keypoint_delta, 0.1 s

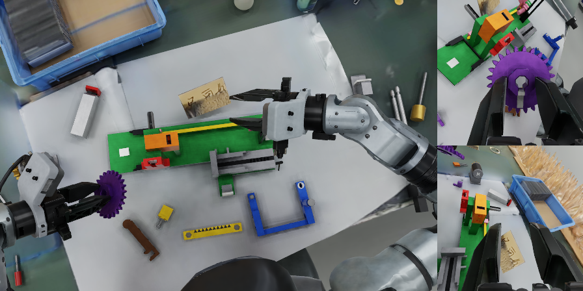R 28 589 162, -92 35 16, 1 -39 92, 27. L -187 632 35, 73 60 33, 66 -48 -58, 28. Camera 824, 0 98 18, 100 0 0

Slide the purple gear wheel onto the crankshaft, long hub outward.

R494497499502502496497502486 L510496504493499509532474479
